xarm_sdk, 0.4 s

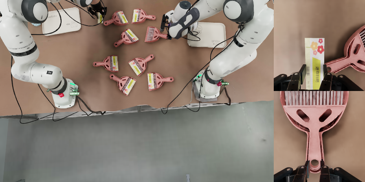R 361 -277 20, 3 10 -99, 97 -26 0, 24. L 542 245 74, 0 -1 -100, -7 -100 1, 40. Camera -315 8 1161, 22 -1 -98, -7 -100 -1
right.set_servo_cartesian([360.8, -277.0, 19.9, 180.0, -6.0, 75.1])
right.set_gripper_position(228)
left.set_servo_cartesian([542.3, 245.3, 73.6, 179.7, -0.2, -3.8])
left.set_gripper_position(379)

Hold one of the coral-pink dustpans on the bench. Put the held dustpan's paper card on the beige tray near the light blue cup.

right.set_servo_cartesian([362.2, -275.7, 17.4, 180.1, -5.9, 75.2])
right.set_gripper_position(3)
left.set_servo_cartesian([539.0, 329.1, 77.2, 179.7, -0.2, -1.9])
left.set_gripper_position(376)
